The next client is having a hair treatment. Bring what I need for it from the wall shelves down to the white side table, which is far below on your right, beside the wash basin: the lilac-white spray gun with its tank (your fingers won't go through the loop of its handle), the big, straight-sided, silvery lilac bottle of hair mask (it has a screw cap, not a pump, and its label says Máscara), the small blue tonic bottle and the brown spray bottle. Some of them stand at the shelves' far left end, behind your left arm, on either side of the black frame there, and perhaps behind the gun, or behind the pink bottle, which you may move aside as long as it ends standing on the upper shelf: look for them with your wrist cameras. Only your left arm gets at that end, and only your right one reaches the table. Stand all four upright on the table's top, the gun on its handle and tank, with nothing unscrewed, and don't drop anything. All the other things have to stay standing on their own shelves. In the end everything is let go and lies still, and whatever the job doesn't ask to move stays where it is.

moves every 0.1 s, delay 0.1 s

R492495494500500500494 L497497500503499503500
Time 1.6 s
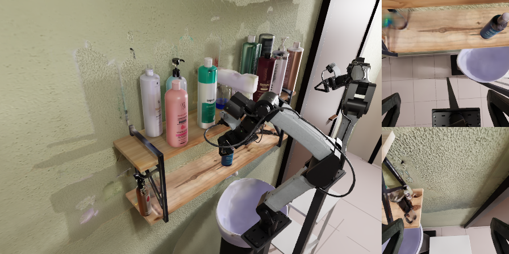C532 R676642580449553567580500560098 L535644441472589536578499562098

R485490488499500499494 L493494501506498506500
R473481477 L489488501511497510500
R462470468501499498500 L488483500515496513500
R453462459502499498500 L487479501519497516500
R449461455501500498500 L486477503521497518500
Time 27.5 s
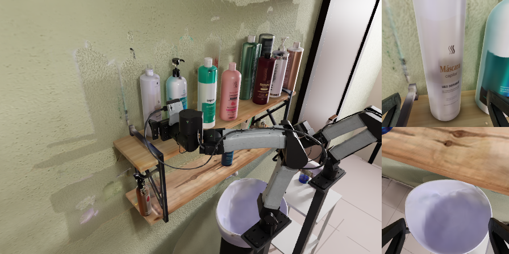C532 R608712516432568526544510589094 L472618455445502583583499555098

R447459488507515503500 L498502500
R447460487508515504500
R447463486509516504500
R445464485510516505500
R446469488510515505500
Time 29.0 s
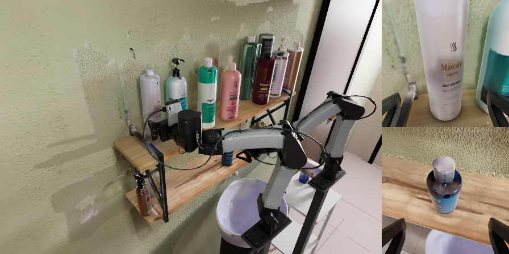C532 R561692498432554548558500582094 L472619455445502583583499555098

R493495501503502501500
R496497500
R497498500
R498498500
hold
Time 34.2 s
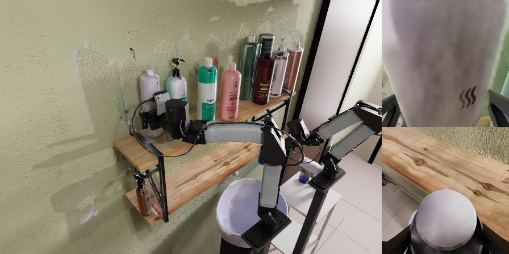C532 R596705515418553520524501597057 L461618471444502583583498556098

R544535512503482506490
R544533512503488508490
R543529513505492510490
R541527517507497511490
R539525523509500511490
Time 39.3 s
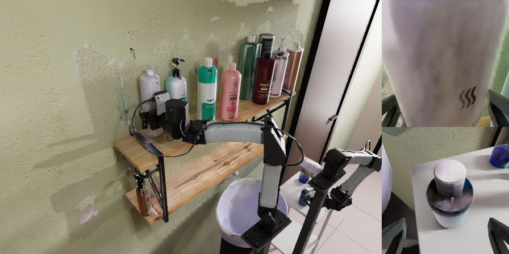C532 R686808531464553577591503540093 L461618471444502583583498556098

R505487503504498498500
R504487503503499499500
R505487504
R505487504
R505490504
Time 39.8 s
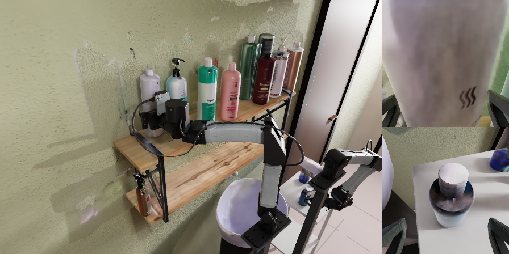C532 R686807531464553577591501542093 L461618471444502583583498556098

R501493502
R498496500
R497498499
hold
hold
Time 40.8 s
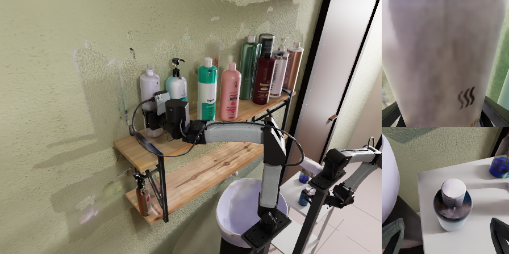C532 R685800531460551576589504545098 L461618471445502583583498556069

R477443507499482501500 L499500500500500500460
R475439507500480500500 L500500500500500501460
R472436505500479499500 L506473498502500507490
R471436504500479498500 L513446495503500513490
R470437502500479498500 L519438492503501512490
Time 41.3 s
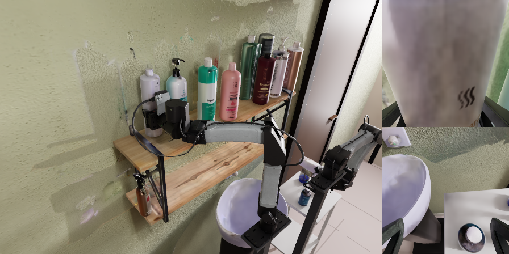C532 R674773534439549563575511565098 L461618471445503583583498556068

R469438501500479499500 L526430490503502513490
R469440499500480498500 L542425485503506515490
R469440499501480497500 L558421478503509517490
R467440497501481497500 L579423474503513518490
R467441496501481498500 L597420475503517520490
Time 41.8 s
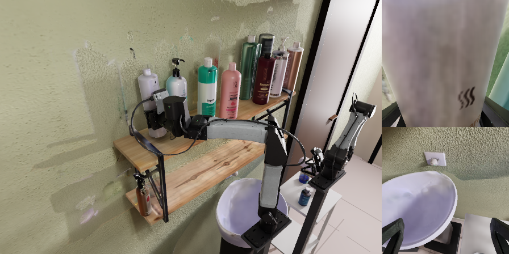C532 R660742533423547543554514583098 L464616468447510584584491554068

R466441493501482498500 L613429481503521521490
R467441492502483498500 L617448489502524518490
R466441490502484498500 L612471496501525514490
R467441490502485499500 L603488498500524510490
R466441486501486500500 L595500500500522508490
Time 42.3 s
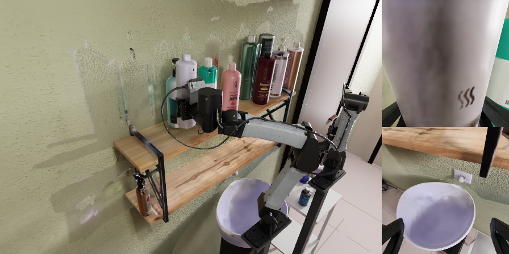C532 R645714528415547521531512594098 L498601461465502594594498535068

R467440486501486500500 L592504502501522508490
R470437487503487500500 L591507506501522508490
R471436487503488500500 L591510510501523508490
R472436483503489500500 L588516514502525507490
R473435480502489500500 L584522515502525507490
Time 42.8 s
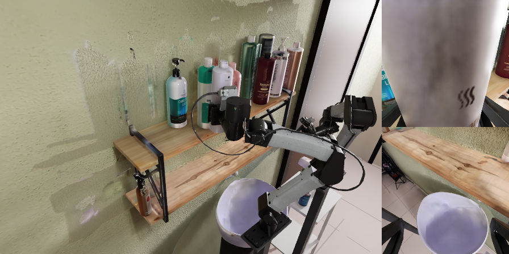C532 R632691519412547505511510599098 L526607463487501599599498513068

R475434476502490500500 L576529516502525505490
R476434473501490500500 L569532516503523505490
R478434470500490500500 L562535516503522504490
R479434467499491500500 L557536515504520503490
R482435465499491501500 L552539516504517503490
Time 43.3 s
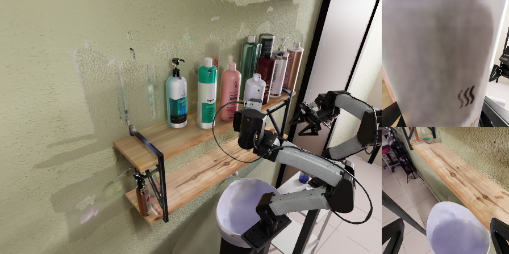C532 R621661505412547489489502599098 L560624472529500596596501471068

R484436462498491500500 L549542516503516501490
R486442463497492499500 L547543515503514501490
R488450466496494498500 L546541515503513501490
R489464476496498497500 L543538512503511501490
R489475483495501496500 L539535510502509501490
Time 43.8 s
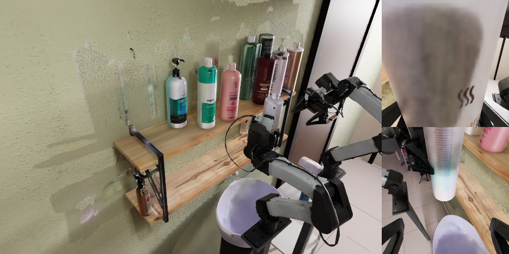C532 R615638488414543475470495595098 L581644478555500584584499445068

R489489493495504495500 L532529507502506502490
R489496499496506495500 L527523505503505502490
R492498505497507495500 L520514503505503503490
R495501507498507495500 L516509501505502502490
R496501508499506496500 L509499499506500502490
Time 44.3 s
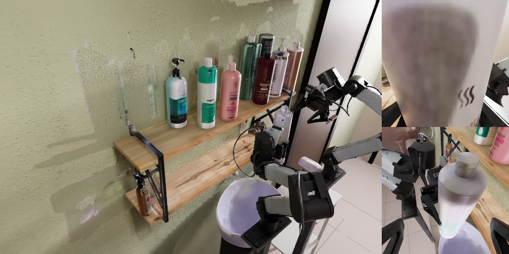C532 R611632481415543470466499594098 L597662482567505574574492433068

R496500507500504497500 L503491498508499502490
R496499506501503498500 L501486498509499503490
R496499506501503499500 L501485497509500503490
R496498505 L502485497509501502490
R497498504 L503484496510501502490
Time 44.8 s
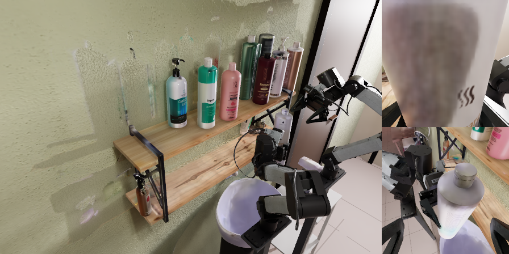C532 R611633482415545472469500595098 L598665483566507575575491435068

R498498503 L503486496508501502490
R498498502 L502491496505501501490
R499498500 L500495498503501501490
hold
hold
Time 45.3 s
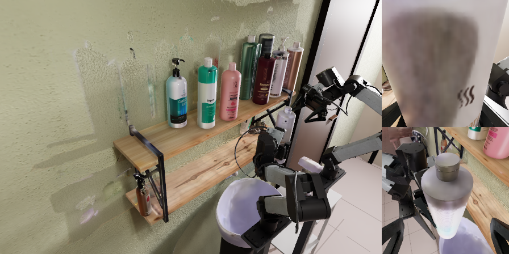C532 R610632483415546474470500596098 L599661482566503575575498434068

hold
hold
hold
hold
hold
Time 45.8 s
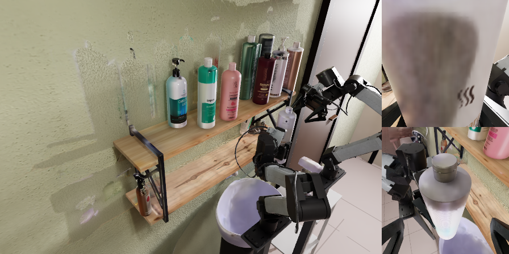C532 R610632483415546474470500596098 L599661481568502574574498433068

hold
hold
R496501497
R492503495
R486511493
R481520494497503496500
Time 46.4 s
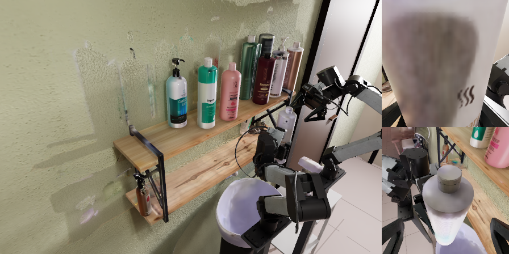C532 R608630481414542472467495594098 L599661481568502574574498432068

R477528496496505493500
R475530498496506492500
R479528501496507492500
R482527503497507492500
R489523505498506493500
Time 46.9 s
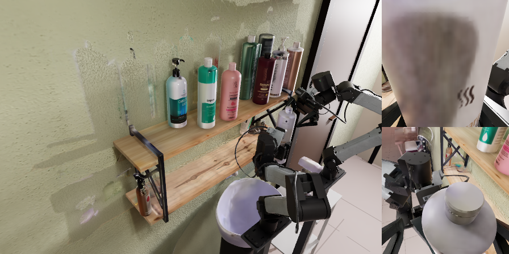C532 R599634476414541470465496594098 L599661481568502574574498433068

R494519506498505494500
R497516506499504495500
R497515504499503496500
R498515504499502496500
R498514503499502496500
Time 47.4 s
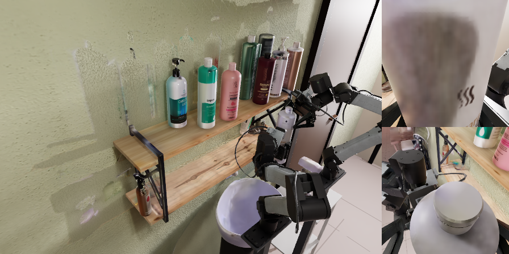C532 R597636477414543473469498595098 L599661481567502574574498433068

R499510503500501497500
R499507502
R499505501
R500503501
hold
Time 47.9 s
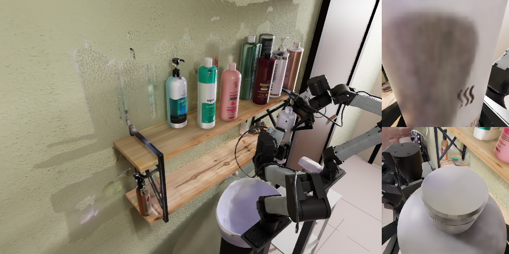C532 R597639478415545473470500595098 L599661481567502574574498433068

hold
hold
R500500500500500500460
R500500500500500500460
R500500500500500500460
R501500498500499500460
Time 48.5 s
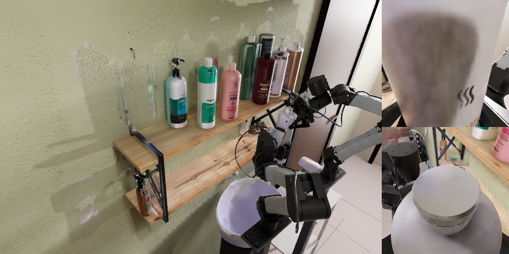C532 R597639478415545474471499596069 L599661481568502573574498432068

R501500498500499500460
R501500498499499500460
hold
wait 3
R501483496500498506490 L503517497494501499521
R502465493501496513490 L505535495487502498521
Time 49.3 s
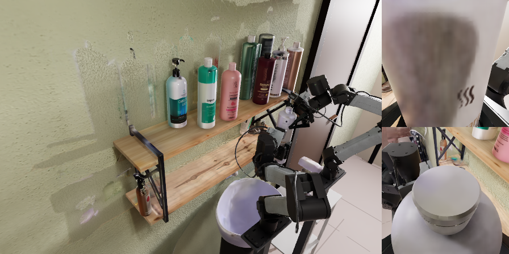C532 R597639478415545474471499596068 L599661481568502573574498432068

R502466493501496512490 L497534487487502498517
R502461493501496514490 L489535480486502497500
R503460493501497514490 L482529471489502496500
R502459494502497514490 L482528465490504495500
R505467502502499514490 L482532468489503494500
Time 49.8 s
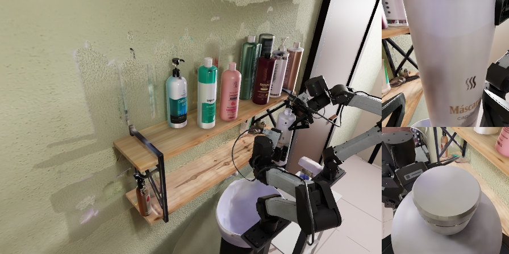C532 R596641478416547473470501595068 L592660477563502577577498437088

R508475510502501514490 L483533473489503494500
R513489521503503513490 L476540480487497493500
R516500528504505513490 L469540484487491494500
R518509534506505513490 L462537486489485497500
R519514536507505514490 L456530488492482501500
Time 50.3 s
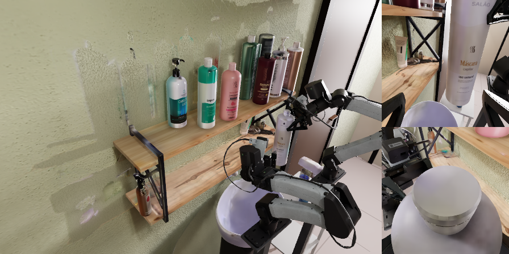C532 R600649489414548483483504598068 L576668470550510586586484452088

R520516536508504514490 L451525487494481504500
R520516534509504514490 L449526484493481504500
R520516533510503514490 L449524478495482505500
R520515534511503515490 L449522475495482507500
R522516535511503514490 L449520470496484508500
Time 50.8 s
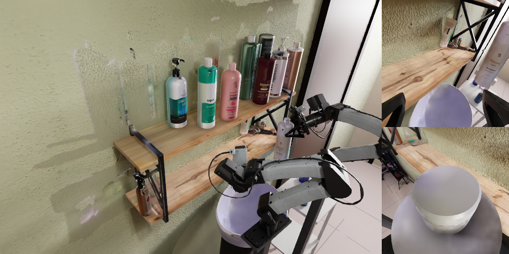C532 R612671510412547504507505600068 L551677463517523596596474489088

R523518537511504514490 L450520466495485506500
R526520537512505513490 L451519461496487506500
R528520538512507512490 L454519458496489505500
R531519538513508512490 L457518456497491505500
R533519539513508512490 L459518455497493505500
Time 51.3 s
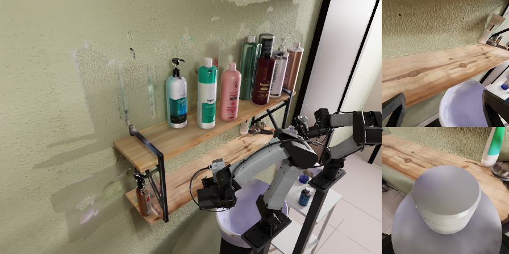C532 R626692525414546522528506596068 L526682448492531595596476515088

R536520538512508511490 L460519454498494503500
R537521539512509511490 L461519454499495501500
R537521540513509510490 L460521455501497499500
R537521541512509510490 L459522457502498498500
R536522541511508511490 L454523462503499499500
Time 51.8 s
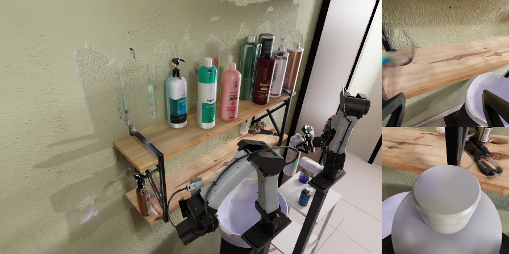C532 R646715542423546543550503586068 L500688423477535591594486530088

R538522546512508510490 L450523466503500500500
R539523548513508509490 L445525474505502500500
R538525546512507509490 L442528481506502500500
R535529542510507510490 L446529496507503500500
R533532539509508510490 L451527509508504500500
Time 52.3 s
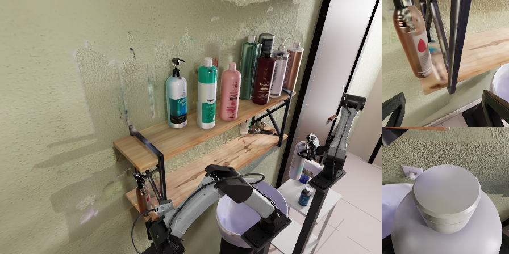C532 R664738556431545557563499577068 L471696406473536589595497530088

R530535537509507510490 L463522525509505498500
R529537535507507510490 L473521534510505497500
R524537530506506510490 L485517533510503495500
R521536526506505509490 L492514529509501493500
R513529519507502508490 L501512521509500490500
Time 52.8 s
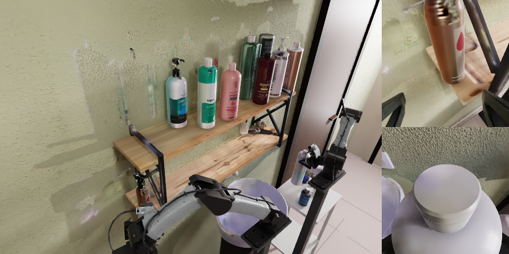C532 R676763568440544567574498568068 L454701411475534590597510523088

R507524514507500508490 L508511517510500488500
R502513511508498507490 L510511514510500488500
R501505511508497507490 L510511513509500489500
R502503508507498505490 L510512513509500489500
R503505507505499503490 L511512513509500489500
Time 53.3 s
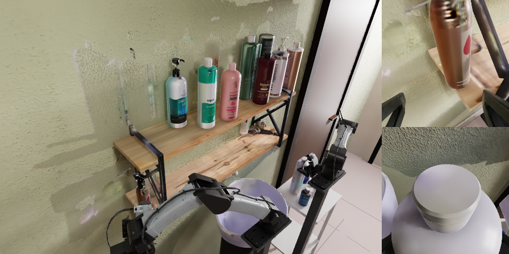C532 R678780569442544568577502564068 L452701412474533591597509524088

R503505503502500502490 L510512512507500491500
R503508501499501501490 L508512509505501493500
R504514497496503499490 L506508505503500495500
R504520493494504497490 L503504502
R504520493494504497490
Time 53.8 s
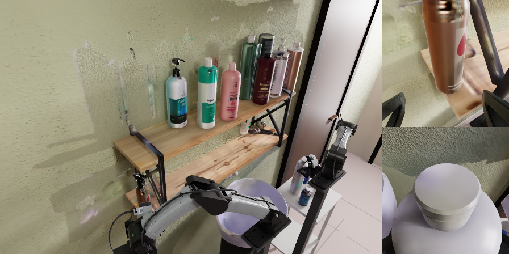C532 R679781569441544568577502564068 L455704416477529593597498524088

R504520493494504497490 L500498500
R504520493494504497490 L499496499
R504520493494504497490 L499496499
R504519493494504498490 L500496499
R504519493494504498490 L500496500
R504520493494504497490 L500496499
R504520493494504497490 L500496500
R504520493494504497490 L499496499
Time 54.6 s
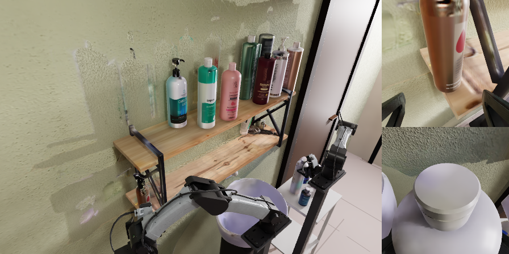C532 R678781569441543568576502564068 L455705416477529593597498524088

R504519493494504497490 L499496500
R504519493494504497490 L499496500
R504519493494504497490 L499496499
R504519493494504498490 L500496500
R504519493494504498490 L500497500
R504519493494504497490
R504520493494504497490
R504520493494504497490 L500502500
R504519493494504497490 L500502500
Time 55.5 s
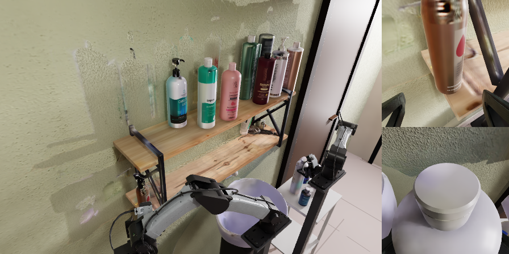C532 R678781569441543568576502565068 L455703416477529593597499524088

R504519493494504497490 L500502500
R504519493494504497490 L500502500
R504519493494504497490 L500502500
R504519493494504498490
R504519493494504498490
R504519493494504497490
R505520493493504497490
R505512497497503498531 L500503505500501499482
R505503502501501499531 L500504509500501499482
R504503501501501499525 L499506515500500500492
R505502502 L501506519
R509498497 L502500520501500496500
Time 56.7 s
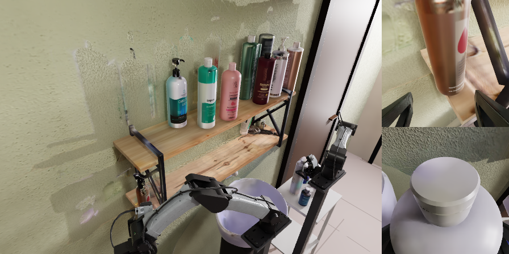C532 R678782569441544568576502564098 L454707418477529593597503524070

R513494493 L500496520502499495500
R518488488 L497496519502499497500
R521480488504499498500 L498498519502499495500
R523475493507498496500 L499499519502499495500
R524473498510497494500 L499499518502499495500
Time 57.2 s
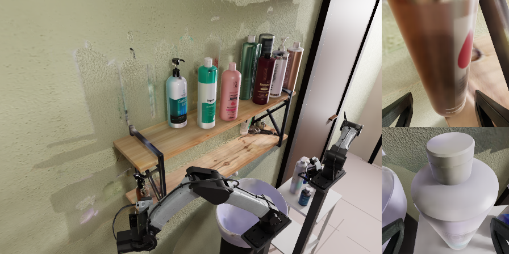C532 R681781561441546566578511562098 L453709427477530593597502523070

R519477500509497494500 L499497514502499495500
R515480501508497494500 L499496511502499496500
R512485504507498495500 L500495506501499497500
R511488506507499495500 L501495503
R510490507506499496500 L501494501
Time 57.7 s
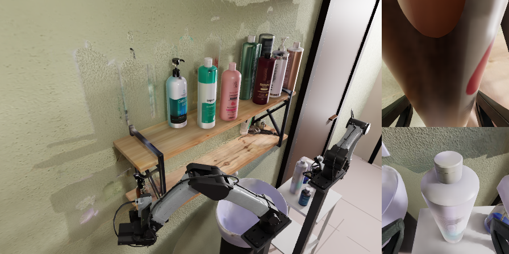C532 R685776558440545567576507564098 L452710432478529593597498524070

R509491507505500497500 L501494501
R510491508505500497500 L501494501
R510491507504500498500 L500494501
R508492506504500498500 L500495500
R505495504503500498500 L500498500
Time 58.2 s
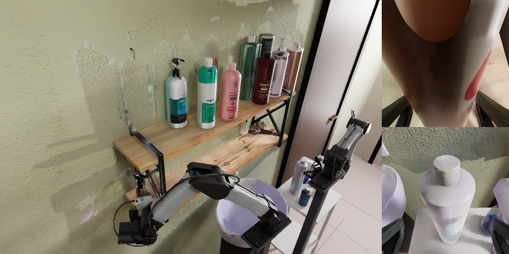C532 R685775559440544567576504565098 L453709432477529593597497524070

R502498502
hold
hold
R497490499500499500500 L500501500500500500460
R493480497499497500500 L500501500500500500460
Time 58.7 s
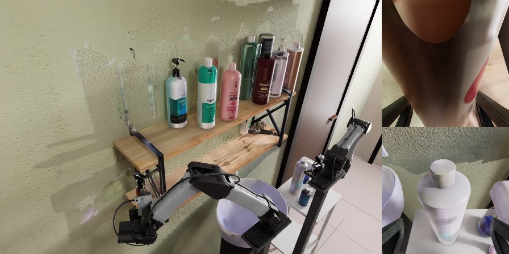C532 R686774559441543568576502565098 L452708432477529593597498524060

R487466495499495499500 L500501500500500500460
R482458493500493498500 L500501500500500500460
R472451488499490498500 L500501500500500500460
R465447486499488498500
R460447484500486498500 L498475502505501504490
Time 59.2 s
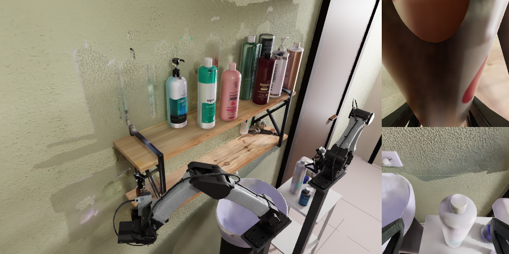C532 R682759557437543565573503568098 L452708432477529593597498524049

R459449482500486497500 L497450503511503509490
R456451480500485497500 L496445496511501509490
R454452479499485498500 L493446489509499509490
R454455477499485498500 L491458472507496507490
R454457475498485498500 L490469456507492504490
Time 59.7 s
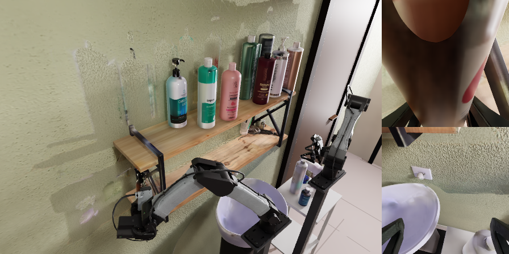C532 R663731549425543550557504582098 L453699432477524594597500524049

R453458472498485499500 L492476441505489506490
R453459471498485499500 L498481436505488506490
R454461468498485500500 L509483445503489508490
R454461467496485501500 L517484454502490510490
R455461464496485501500 L533486469502492508490
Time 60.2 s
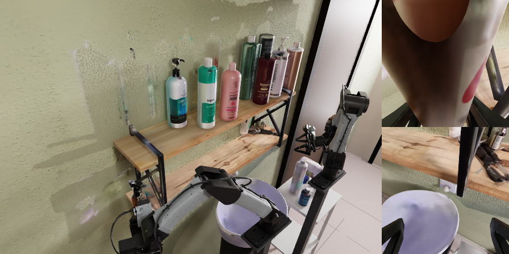C532 R643710537416543533536500593098 L454696411463522590592497538049

R456461462495486502500 L542484479501494507490
R459461459494486502500 L551485494500496508490
R460461457492486503500 L555488504499498510490
R464461456493486503500 L557490520499501508490
R466458456493486503500 L555492529498503508490
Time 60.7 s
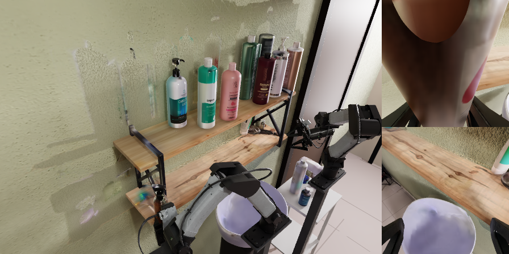C532 R625691520410542512511497599098 L476694408458522588590496543049

R470455455493486502500 L552493539499506507490
R472453454493486501500 L549494545499509506490
R475456453492487500500 L547495551500512505490
R478459453492488499500 L547495553500514504490
R481466460492491497500 L547494553501515504490
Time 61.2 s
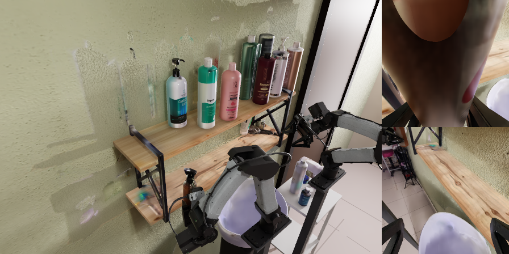C532 R612672497408536485482493598098 L500693427469522592595500532049

R482470466493494496500 L548493553502516503490
R482481477493499495500 L550493551503518500490
R482488485494502495500 L552491550504519497490
R483496495494506495500 L554491548504521497490
R484500501495507495500 L557489547504523495490
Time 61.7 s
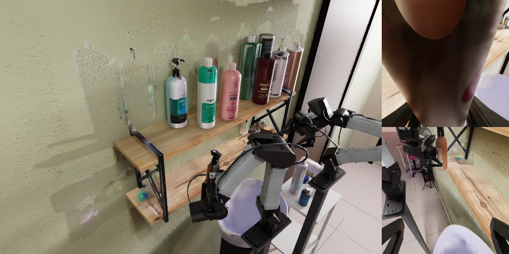C532 R605662481411533468464495593098 L523691450496523597600507503049

R488503505496508495500 L560488543504525493490
R492506507496507494500 L562487539504526492490
R494507509497507494500 L564489534502527492490
R495507508498505495500 L566490530499527491490
R495506507498504496500 L566491525496526490490
